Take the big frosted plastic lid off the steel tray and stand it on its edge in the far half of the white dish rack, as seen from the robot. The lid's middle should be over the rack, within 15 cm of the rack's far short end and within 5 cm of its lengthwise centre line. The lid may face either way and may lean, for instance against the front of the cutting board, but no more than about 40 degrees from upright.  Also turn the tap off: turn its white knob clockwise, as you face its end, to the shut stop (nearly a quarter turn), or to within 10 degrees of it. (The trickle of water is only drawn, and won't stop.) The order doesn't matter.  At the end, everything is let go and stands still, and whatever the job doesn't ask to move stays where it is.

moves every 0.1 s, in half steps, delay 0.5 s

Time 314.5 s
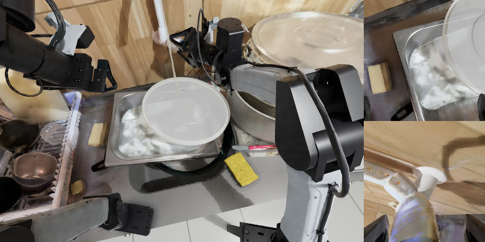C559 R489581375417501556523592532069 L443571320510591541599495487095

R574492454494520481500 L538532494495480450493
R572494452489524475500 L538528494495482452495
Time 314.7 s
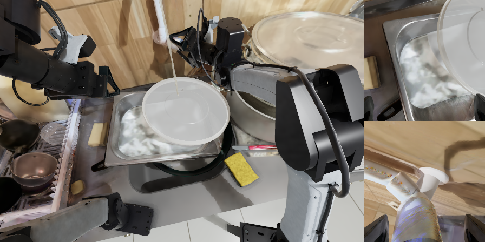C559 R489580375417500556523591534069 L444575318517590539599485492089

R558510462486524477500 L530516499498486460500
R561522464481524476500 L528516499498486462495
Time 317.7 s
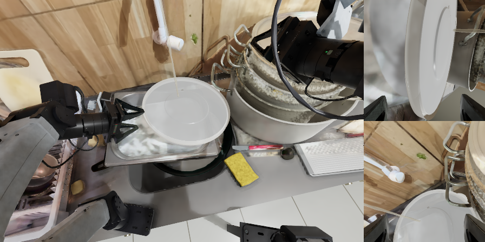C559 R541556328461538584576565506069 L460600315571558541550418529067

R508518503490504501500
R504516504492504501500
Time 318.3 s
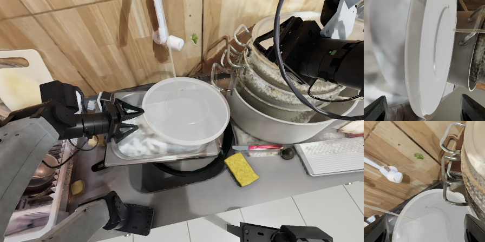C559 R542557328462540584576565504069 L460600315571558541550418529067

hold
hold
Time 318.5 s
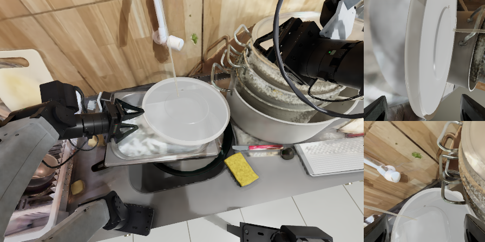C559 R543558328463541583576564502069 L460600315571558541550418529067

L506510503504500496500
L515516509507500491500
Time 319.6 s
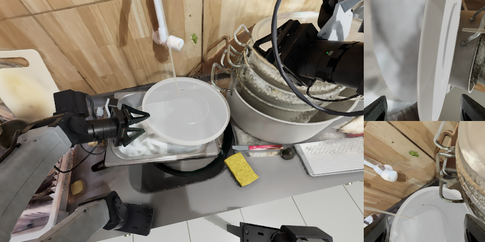C559 R543559328463543583576565501069 L464607316574553541544415530067

L528502535516498494500
L526500534516498494500
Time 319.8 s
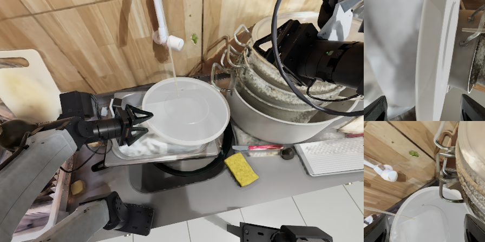C559 R543559328463543583576565501069 L466608317575551542542414529067

L522498536516496496500
L516496535514496499500
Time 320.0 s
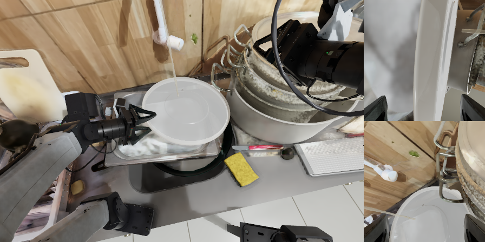C559 R543559328463543583576565501069 L469610318576549542541413527067

L513496531514496501500
L507492525512496501460
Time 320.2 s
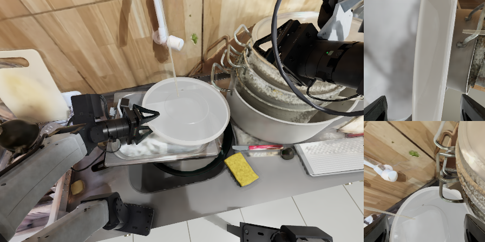C559 R543559328463543583576565501069 L471611319578547542539412527067

L502492520512496503460
L500492516510496503460
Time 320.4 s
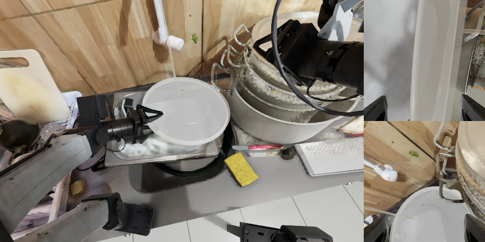C559 R543559328463543583576565501069 L473612321579545542537411526067

L499494512508496503472
L495508509501494506481
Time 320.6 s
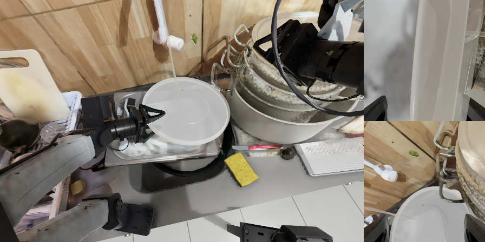C559 R543559328463543583576565501069 L474613322579544543536410525067

L486548497485488512490
L488546497487490511490
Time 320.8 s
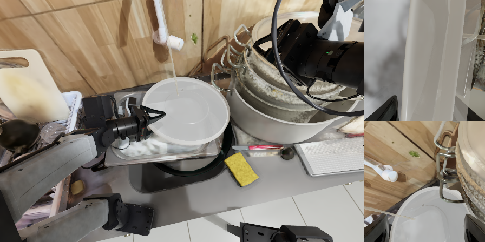C559 R543559328463542583576565501069 L475612323579543544536410524028

L486544497487490511490
L484528498487490509490
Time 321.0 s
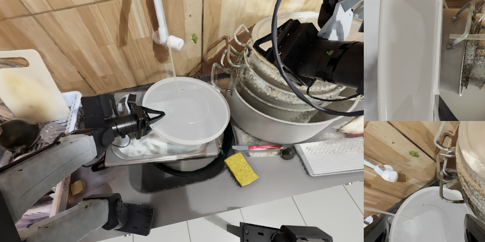C559 R543559328463542583576565501069 L476608324582537545533407516016

L480516498489490507490
L479496494490490503490
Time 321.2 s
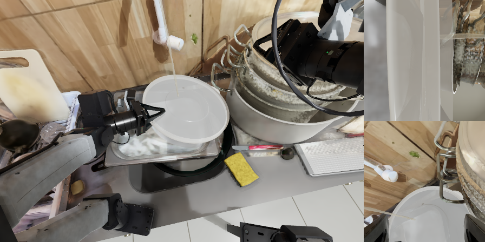C559 R543559328463542583576565501069 L477605325583534545532406513012

L475478494494490501490
L474460497496492496490
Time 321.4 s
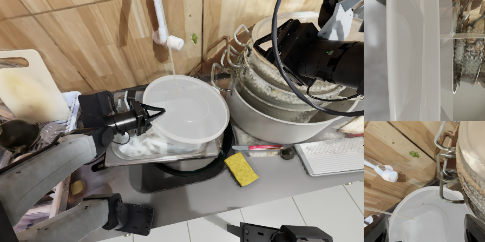C559 R543559328463542583576565501069 L477606325583534545532406513012

L474444501499492492490
L481450506501494492490
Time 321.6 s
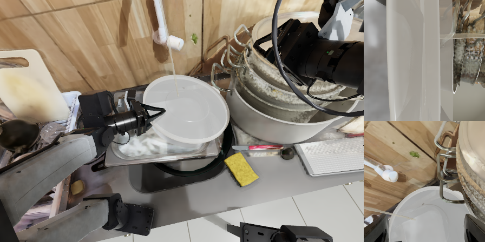C559 R543558328463542583576565501069 L477606325583534545532406513012

L489458507503496494490
L495462509506498495490
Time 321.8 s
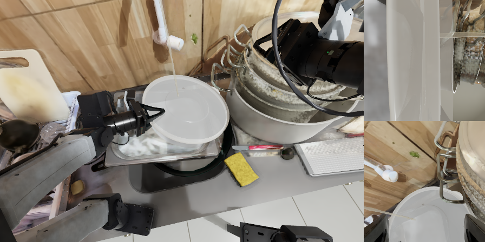C559 R543558328463542583576565501069 L476605324582535545532406513012

L497464510506498495490
L497464510506498495490
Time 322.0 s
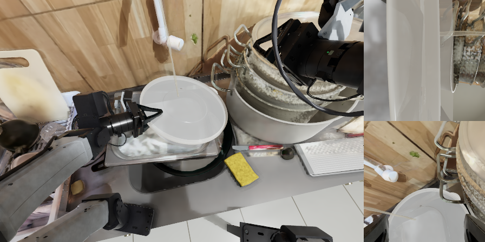C559 R543558328463542583576565501069 L474603323582535546531406516012

L497464510508498495490
L497466510508498497490
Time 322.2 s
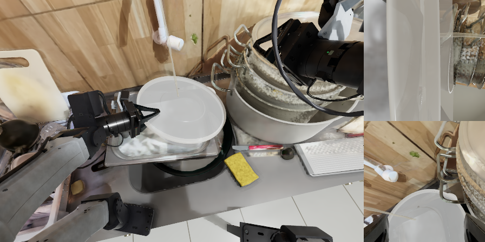C559 R543558328463542583576565501069 L473603322582535546530406518012

L497470510510500497490
L499472510512502499490
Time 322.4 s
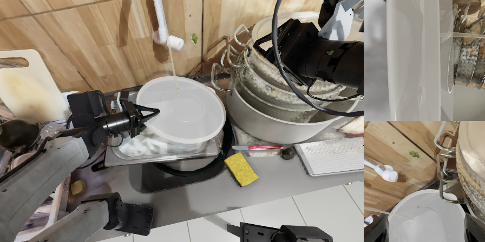C559 R543558328463542583576565501069 L473603322582535546530406518012

L503476508512504499490
L505478506512506499490
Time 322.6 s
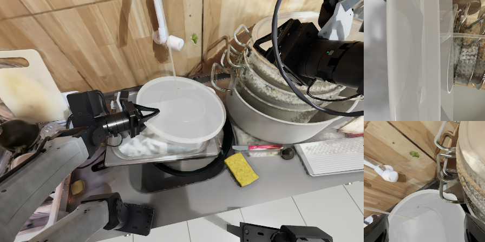C559 R543558328463542583576565501069 L473602322581535546529406520012

L506480503512506499490
L506482503512506499490
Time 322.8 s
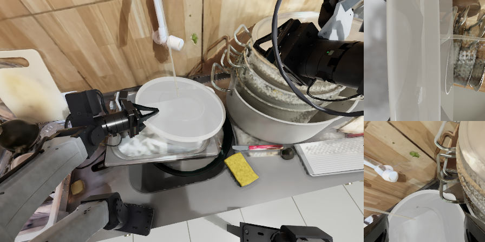C559 R543558328463542583576565501069 L472601323581536547528407522012

L506486501510506499490
L506488499508504499490
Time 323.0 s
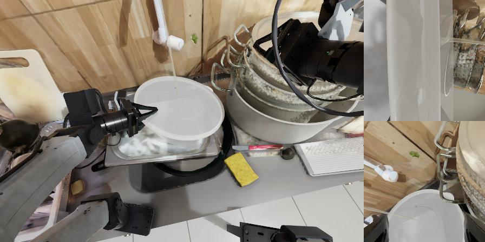C559 R543558328463542583576565501069 L472601323580536548528407522012

L506492497506504499490
L504496498
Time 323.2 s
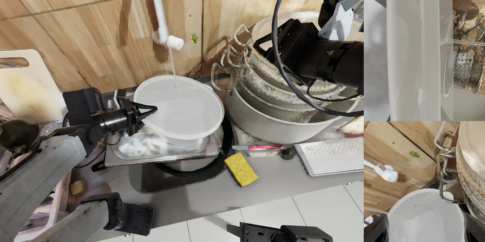C559 R543558328463542583576565501069 L472600324580535548528406521012

hold
hold
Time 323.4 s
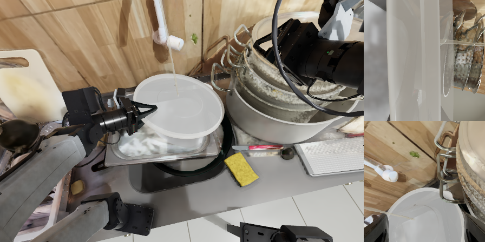C559 R543558328463542583576565501069 L472600324580534549528406519012

hold
hold
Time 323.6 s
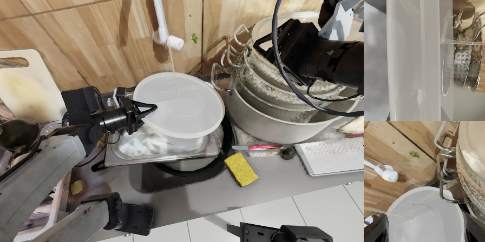C559 R543558328463542583576565501069 L472599324581533549528406518012

L486478499499488508490
L474452499497476514490
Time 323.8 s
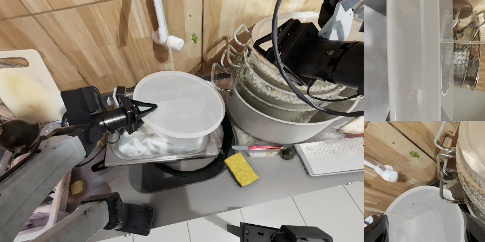C559 R543558328463542583576565501069 L472598324581533548528405516012

L458428498496464524490
L448426499491456529490
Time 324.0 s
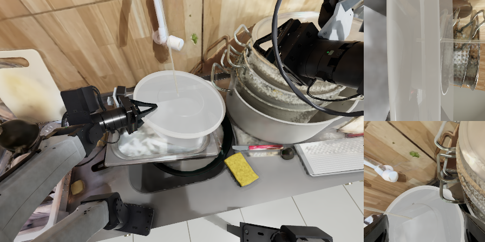C559 R543558328463542583576565501069 L472598324581532548528405516012

L440438500481452530490
L434452499475450531490
L429466497469448533490
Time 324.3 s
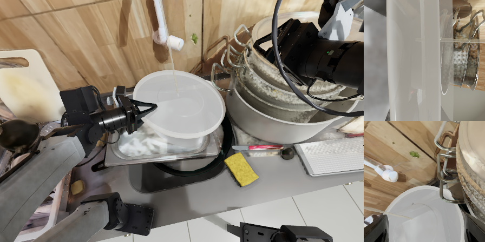C559 R543558328463542583576565501069 L472595324580533551530406515012

L425476494465448534490
L421478492465446536490
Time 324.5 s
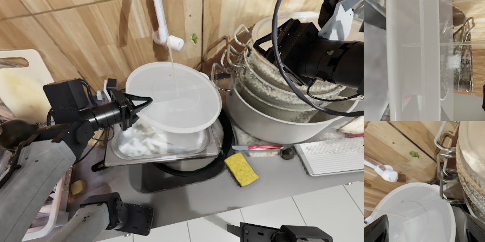C559 R543558328463542583576565501069 L469585324572536559535407513012

L417480492465448536490
L413484491464448538490
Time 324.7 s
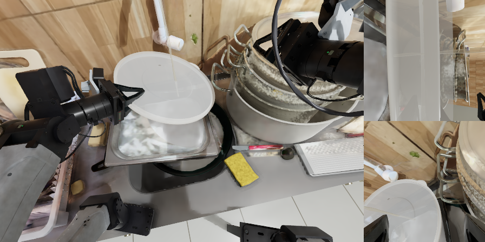C559 R543558328463542583576565501069 L466578324566538565539409514012

L408486489464448540490
L404486486466448540490
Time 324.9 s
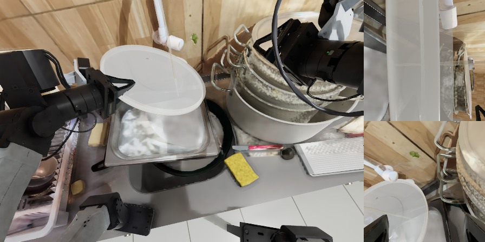C559 R543558328463542583576565501069 L461570325553546571545413523012

L402486484466448542490
L396484483466448542490
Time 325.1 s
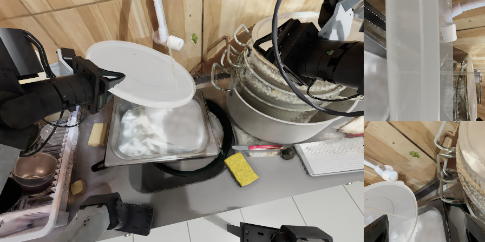C559 R543558328463542583576565501069 L456564325541552574548418531012

L393484481466450544490
L389486479466450544490
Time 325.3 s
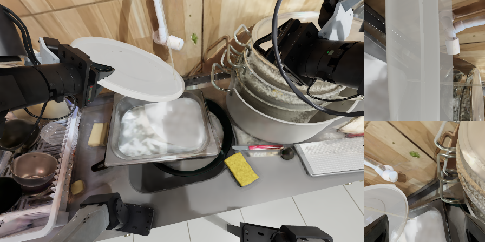C559 R543558328463542583576565501069 L452561325532557575551422537012

L389490477464452546490
L385492478465452548490
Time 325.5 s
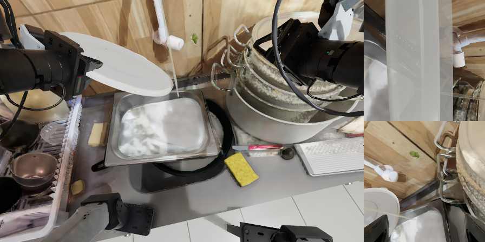C559 R543558328463542583576565501069 L446555325516564575553430548012

L379492478465452548490
L375496479465452550490
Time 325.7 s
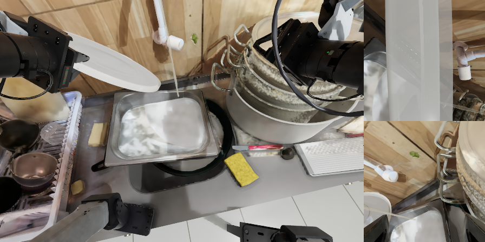C559 R543558328463542583576565501069 L440551326504568573554437556012

L375498481465452550490
L376504483465454550490
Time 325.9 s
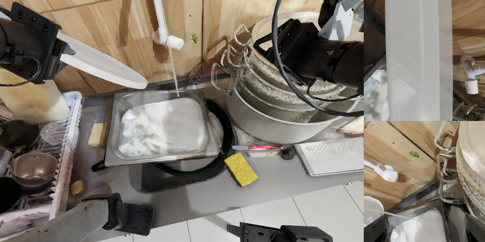C559 R543558328463542583576565501069 L434547326492571570554444563012

L374506487465454552490
L375512493465454552490
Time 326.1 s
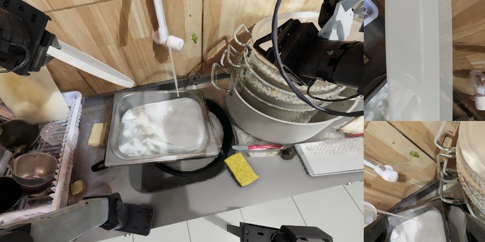C559 R543558328463542583576565501069 L428545326479573565552452571012

L377512498467456552490
L405508494474464543490
